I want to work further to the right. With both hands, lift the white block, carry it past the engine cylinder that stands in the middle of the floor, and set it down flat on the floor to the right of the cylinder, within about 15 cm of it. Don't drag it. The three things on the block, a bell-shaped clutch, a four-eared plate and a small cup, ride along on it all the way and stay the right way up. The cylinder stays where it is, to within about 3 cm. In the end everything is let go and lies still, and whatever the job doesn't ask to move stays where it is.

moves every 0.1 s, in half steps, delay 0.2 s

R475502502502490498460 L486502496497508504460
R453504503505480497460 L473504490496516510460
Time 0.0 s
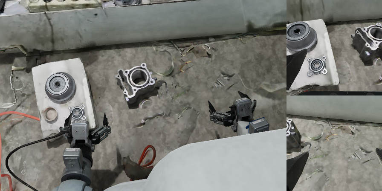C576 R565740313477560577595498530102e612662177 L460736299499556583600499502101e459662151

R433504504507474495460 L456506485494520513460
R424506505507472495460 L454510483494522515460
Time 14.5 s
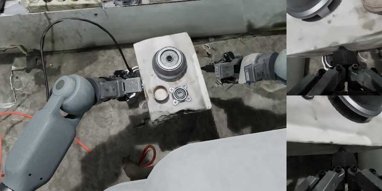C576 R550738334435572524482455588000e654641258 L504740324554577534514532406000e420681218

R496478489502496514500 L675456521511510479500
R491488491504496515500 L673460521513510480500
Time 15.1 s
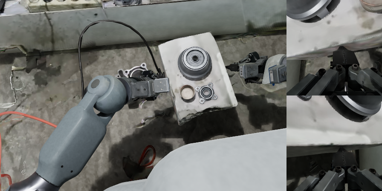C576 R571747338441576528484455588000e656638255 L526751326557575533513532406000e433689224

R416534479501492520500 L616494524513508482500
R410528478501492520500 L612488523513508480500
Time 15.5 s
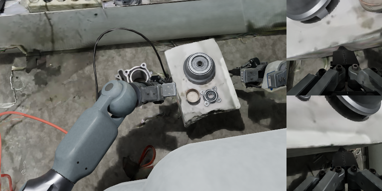C576 R575762338444577530484455588000e653645256 L530766326557575533513532406000e439692225

R400496480503490523500e477548494 L607450525514508478500
R398488480503490523500 L605440526514508478500e526506528
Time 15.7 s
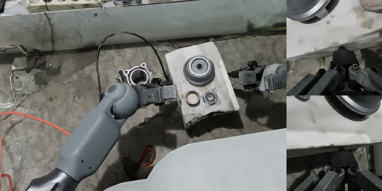C576 R576767338445578530485455588000e652649256 L530771326557575533513531406000e441693226

R396478478502490525500 L606432522516508478500e520504525
R500500500500500500500 L500500500500500500500
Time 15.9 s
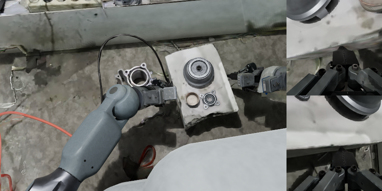C576 R578770338446578530484455588000e651651255 L532773326558575533513531406000e442693226

R500500500500500500500 L500500500500500500500
R487494504 L503500496
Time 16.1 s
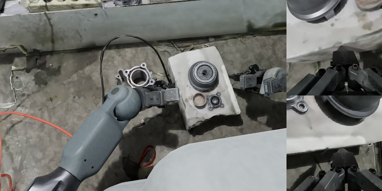C576 R582771338448580530484456588000e651651255 L533772325559574532512531406000e442693227

R507496505 L501500496
R505498505
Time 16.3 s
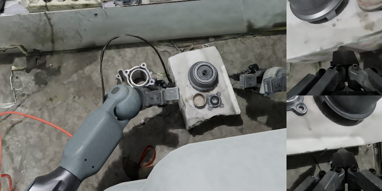C576 R580771338447579530484456588000e651651255 L534772325559574532512532406000e442693227

R504498503
R504498503
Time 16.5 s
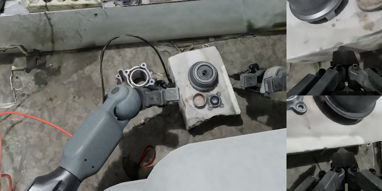C576 R580771338447579530484456588000e651651255 L534772325559574532512532406000e442693227

R517492505 L485496492
R531486509 L472490486
R550470502 L460472474
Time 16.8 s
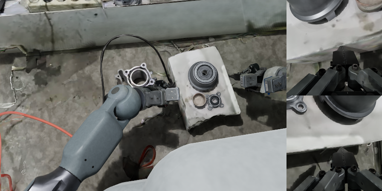C576 R580770338447579530484456588000e651650255 L533772325559574532512531406000e440693226

R558454493 L459452463
R562432477500500500540 L466428448500500500540
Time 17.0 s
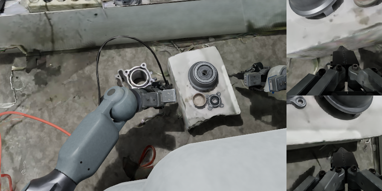C576 R585768339447579530484456589000e653646255 L529770322559574532512531406000e437691223

R556416464500500500540 L475412439502500498540
R548410451500498500540 L490400434502500498540
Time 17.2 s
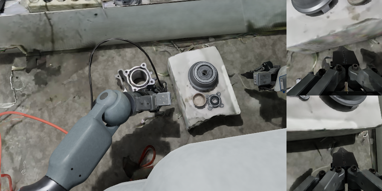C576 R592761337447580530484456589007e656638253 L524764317558575532512530406007e432689218

R537408445502498500540 L494402432500500498540
R526420447500498500540 L505408442503502496540
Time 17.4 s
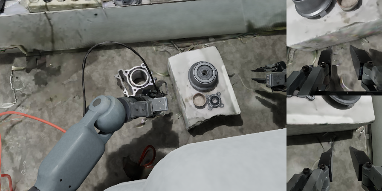C576 R598752333448580530484456589040e660626252 L522755310558575532512531406039e427686213

R518436448498498500540 L503424452502502498540
R505466466498498502534 L504456472502500500536
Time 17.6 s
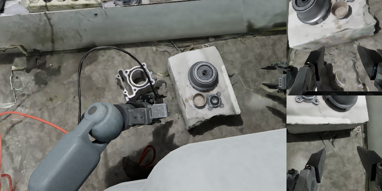C576 R602743328448580531484456588067e661614251 L522746304559574532512531406066e423683208

R498492484498500502521 L503482492502500500523
R495502495500500502510 L500498500500500500511
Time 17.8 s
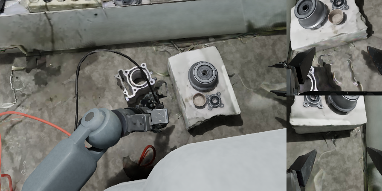C576 R603739325448580530484456588091e662608251 L522741301559574532512531406090e421681206

R496502497
hold
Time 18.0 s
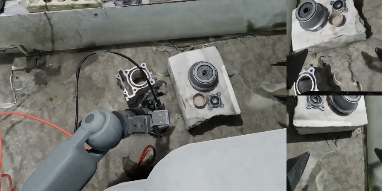C576 R603739325447579530484456588101e661607251 L523741301559574532512531406101e421681206

hold
hold
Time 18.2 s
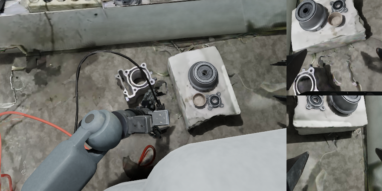C576 R603739324447579530484456588101e661607251 L523741300559574532512531406101e421681206

hold
hold
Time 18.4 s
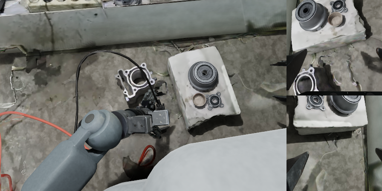C576 R603739324447579530484456588101e661607251 L523741301559574532512531406101e421681206

hold
hold
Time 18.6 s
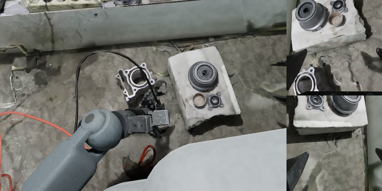C576 R603739324447579530484456588101e661607251 L522741301559574532512531406101e421681206

hold
hold
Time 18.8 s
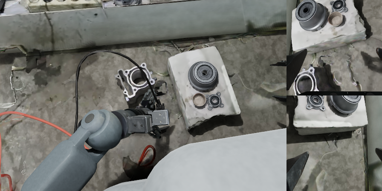C576 R603739324447579530484456588101e661607251 L522741301559574532512531406101e421681206

hold
hold
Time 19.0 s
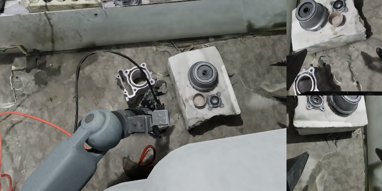C576 R603739324447579530484456588101e661607251 L522741301559574532512531406101e421681206

hold
hold
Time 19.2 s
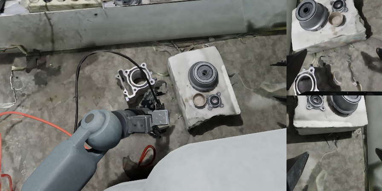C576 R603739324447579530484456588101e661607251 L522741301559574532512531406101e421681206

done
